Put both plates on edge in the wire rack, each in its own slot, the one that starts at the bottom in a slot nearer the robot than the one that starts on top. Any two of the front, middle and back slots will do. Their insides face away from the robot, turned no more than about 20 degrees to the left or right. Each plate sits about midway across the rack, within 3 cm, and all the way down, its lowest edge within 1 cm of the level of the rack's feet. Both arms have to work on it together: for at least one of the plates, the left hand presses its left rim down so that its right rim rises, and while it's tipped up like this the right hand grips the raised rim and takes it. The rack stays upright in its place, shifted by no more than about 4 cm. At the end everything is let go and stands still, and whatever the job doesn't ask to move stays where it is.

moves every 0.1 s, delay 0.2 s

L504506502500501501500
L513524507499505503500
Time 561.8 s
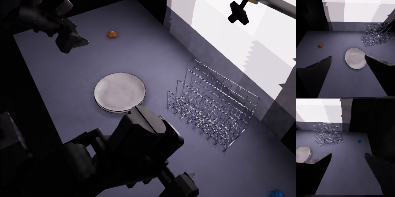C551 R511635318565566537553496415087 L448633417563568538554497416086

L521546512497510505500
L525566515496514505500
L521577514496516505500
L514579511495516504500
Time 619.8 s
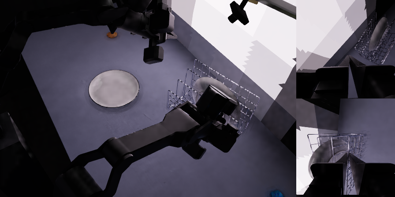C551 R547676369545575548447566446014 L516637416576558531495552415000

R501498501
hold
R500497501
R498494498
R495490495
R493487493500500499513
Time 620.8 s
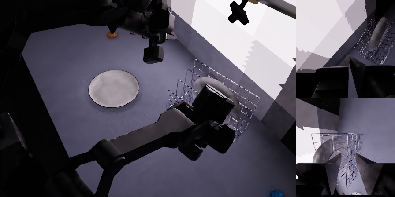C551 R544672366545576548448566446032 L516637416576558531495552415000

R499495497
hold
hold
hold
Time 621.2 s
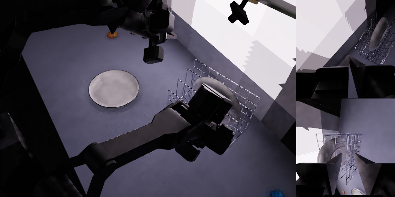C551 R542669364545575548448566446032 L516636416576558531495552415000

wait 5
L498503503499500501500
L492510507497499502500
L483519515496498504500
L474528519493498506500
L465536522491497508500
L456542523489496509500
L449546521487495509500
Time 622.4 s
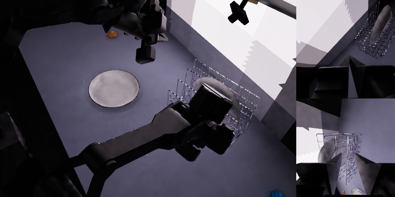C551 R542669364545575548448566446032 L508644422571564528495545411000

L443548516485495508500
L439548511484494507500
L438547505483493507500
L438544499483493506500
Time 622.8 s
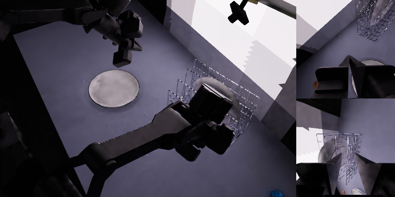C551 R542669364545575548448566446032 L487661430561577520497527404000

L442539493484494505500
L449534490486494504500
L458526489489494502500
L469520490492496501500
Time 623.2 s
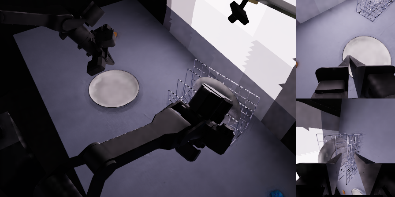C551 R542669364545575548448566446032 L466675430554584509504508400000

L482512494495498501500
L493505497
hold
hold
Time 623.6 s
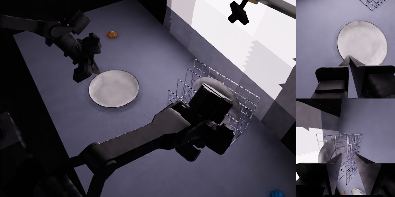C551 R542669364545575548448566446032 L453683427551586502511495401000

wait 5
R493500507498496500500
R474502523494487499500
R447502542489475497500
R422502555485464494500
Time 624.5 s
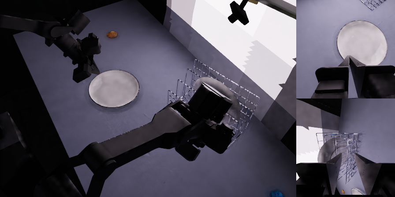C551 R540669366544576548450565443032 L453683427551586502511495401000

R405501557484457492500
R394502551484454491500
R393501540485454491500
R402499528488458492500
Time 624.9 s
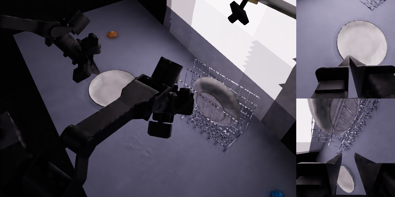C551 R507670385524583551492554416032 L453683427551586501511495401000

R422499516492466493500
R453500508495479495500
R481500503498492498500
R497500500
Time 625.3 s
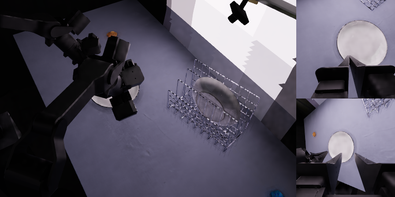C551 R470670394506588547543540419032 L453683427551586501511495401000

hold
hold
hold
hold
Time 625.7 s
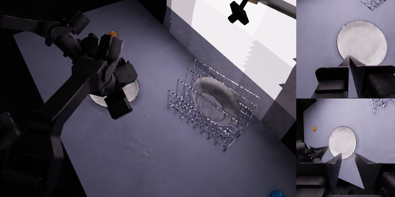C551 R467670394505589546547539420032 L453683427551586501511495401000

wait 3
R499499503 L500505501
R498499505 L500510502500499500500
R498500504 L500508501
R498500504 L500507500
R497500506 L500509501500499500500
R497500506 L500508502
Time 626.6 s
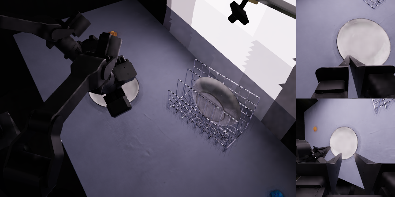C551 R467669396505589546547539421032 L453685427552586502511495401000

R497500505 L499507501
R497500506 L499506501
R496499507 L500506501
R497501504 L500504501
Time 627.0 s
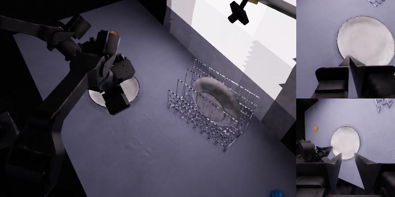C551 R466669398505589546547539420032 L453688427552586502512495401000

R498500503 L499506500
R498500504 L499506500
R498500505 L499507500
R498501503 L499506500
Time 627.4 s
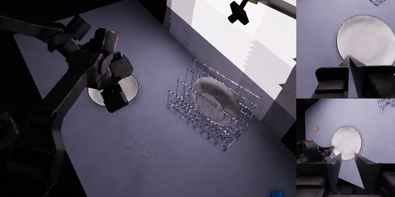C551 R465669400505589546547539420032 L453689428552585502512495401000

R498501502 L498506500
R498501503 L497507500
R499500503 L499507499
R499500503 L498507500
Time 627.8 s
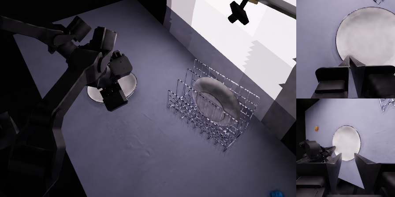C551 R464669401505589546547539420032 L453691428553585502512495401000

R499501501 L498506500
L498506499
L498507499
L498507499
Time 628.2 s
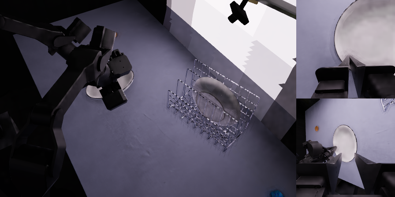C551 R463669402505589546547539420032 L453692428553585502512495401000

L498507500
L498506500
L499504499
L499504499
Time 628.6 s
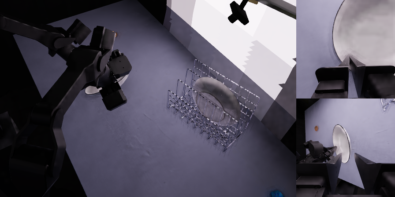C551 R463670402505589546547538420032 L453694428553585503512496401000

L498504499
L498504499
L498503499
L499503498
L498504499
L498504499
L498503499
L498504499
L498504499
L498504499
L498504499
L498504499
L498503499
L498504499
L498504499
L498504499
R501504504500496500500 L498504499
R502510507500493500500 L498503499
R502507505500495501500 L498504499
R501508505500497501500 L498504499
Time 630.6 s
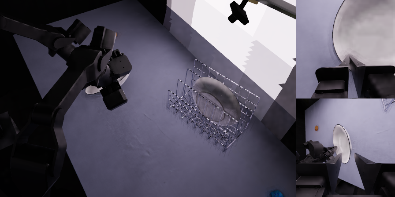C551 R464671402504589546548539421032 L453694429553585503512496401000

R500509507500497500500 L498504499
R501509506 L498504499
R501508505 L498504499
R500507505 L498504499
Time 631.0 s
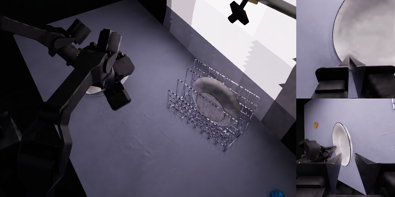C551 R464675405501589546552539424032 L453694429553585503512496401000

R500508505 L498503499
R499508505 L498504499
R500507505 L498504499
R500506505 L498504499
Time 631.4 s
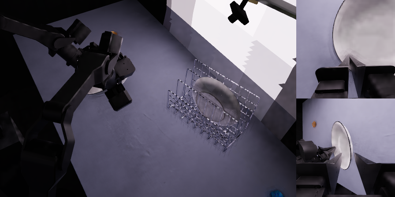C551 R464677406501589546553539424032 L453694429553585503512496401000

R499506504 L498504499
R500504503 L498504499
R500504502 L498504499
R500504502 L498504499
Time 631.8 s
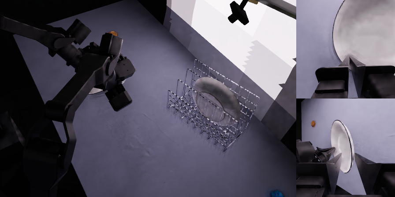C551 R464680408500589546553539424032 L453694429553585503512496401000

R500504503 L498504499
R500504502 L498504499
R500503502 L498504499
R500504502 L498503499
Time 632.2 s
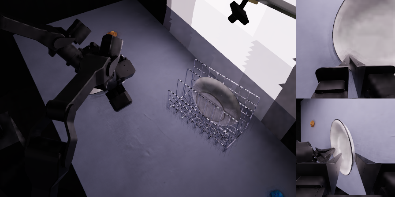C551 R464682409500589546553539425032 L453694429553585503512496401000

R500504502 L498504499
R501503500500499500469 L498504499
R503502498500500500469 L498504499
R502503496500500500482 L498503499
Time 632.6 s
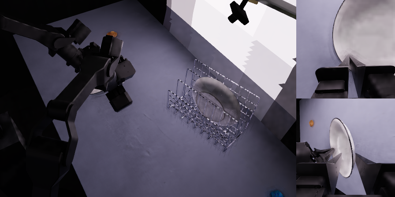C551 R464683409501589546553538424025 L453694429553585503512496401000

R500500498501499500493 L498504498
R500500497501499500493 L498504498
R501500497500500501493 L499504498
L498504499
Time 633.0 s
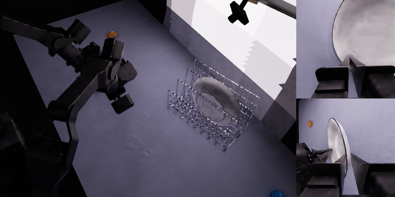C551 R465684408501589546553538424008 L453694429553585503512496401000

L498504499
L498504499
L498503499
L498503499
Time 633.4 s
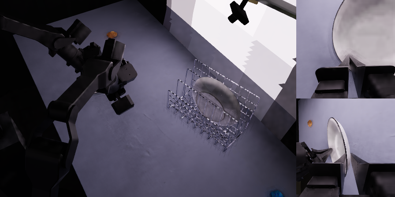C551 R465685408500589546553539424008 L453694428553585502512496401000

L498504499
L498504499
L498504499
L496499501
L494494504
L493490506
L495489506
R499499501 L495488505
R500497500 L495488504501500499500
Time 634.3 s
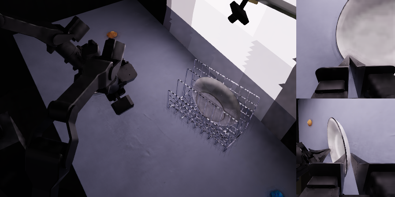C551 R465684408500589545553539424008 L451692430551586502513495401000

R500495500 L494486505
R500496500 L494487504
R499495500 L494487504
R498494500 L493488502502500499500
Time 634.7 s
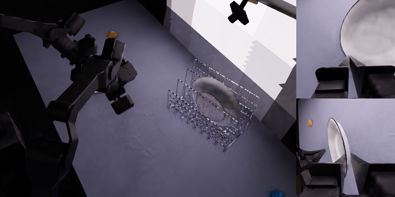C551 R465684408500589545553539424008 L449687432552585503512496401000

R499493500 L492488501504500498500
R499493500 L491488500504500498500
R499492500 L491488500503500498500
R500494499 L491488501503500498500
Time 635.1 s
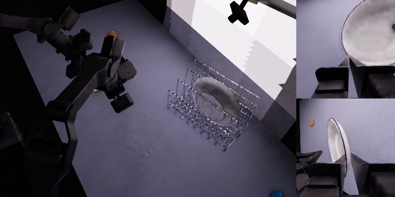C551 R465682407500589545553538424008 L446683432554584505512498401000

R499494499 L491490500503500499500
R499494499 L490491499504500499500
R500494499 L490491497504500498500
R501493499 L489491497505499498500
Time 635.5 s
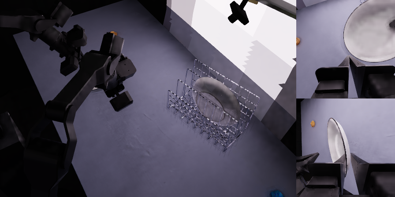C551 R465679407500589545553539424008 L442677432556582509512502401000

R500494499500501501493 L489490498505499498500
R499494499 L488490497505500498500
R499494499500502500493 L489490497505500498500
R499494499 L489491497505499498500
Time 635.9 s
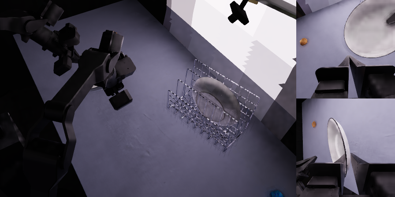C551 R464677407500589545552539424008 L438674431558580515513508401000

R500495500 L493494498503499499500
R501495499501502501493 L492494496504500499500
R501495498501503502493 L491492495506501498500
R502495496500504503493 L490491494507501497500
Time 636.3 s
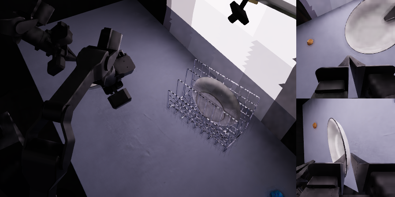C551 R464675406501589545551538423008 L434670430560577520514514402000

R501494497500504503493 L490491494507501497500
R501494497500504502493 L490491494507500498500
R501495498 L493495495505500499500
R502491495500507503493 L498492490509503498540
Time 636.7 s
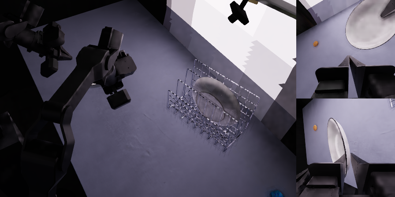C551 R465673405500589545545540420008 L430667428563573526514522404000

R505486490500512506493 L501487485514506497540
R506485490500512506493 L506488486513507497540
R505489492500509505493 L509492489509506498536
R503492494500507504493 L511494491506506498517
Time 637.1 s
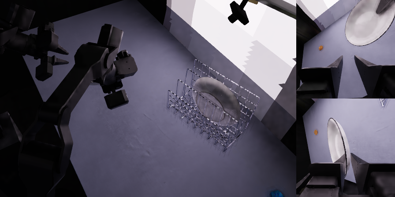C551 R466669403501590545534542416008 L429663423567567532510535407039

R502491494501507503493 L510494492506505499509
R502491495501506503493 L509494492506505499500
R503493494500506503493 L509495491505504499500
R503493494500506503493 L509494492505504498500
